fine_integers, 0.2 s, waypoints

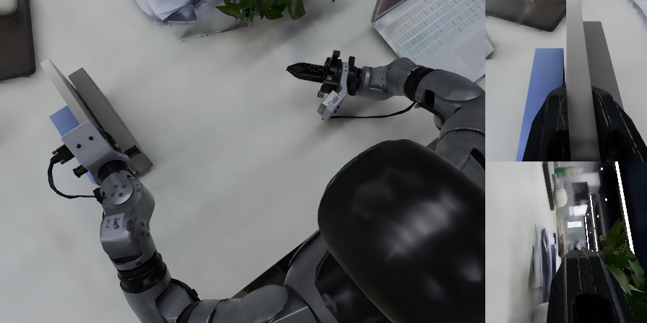R 325 -172 94, 73 68 2, 2 -6 100, 0. L 403 208 160, 90 0 -44, 0 -100 0, 18. Camera 90 121 771, 20 -14 -97, -59 -81 0
32461,-17234,9422,7993,17087,17960,0,40330,20770,16016,26678,-27,16566,1760

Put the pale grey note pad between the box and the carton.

32464,-17236,9426,7995,17084,17949,0,40362,20785,14354,26846,8,16252,0
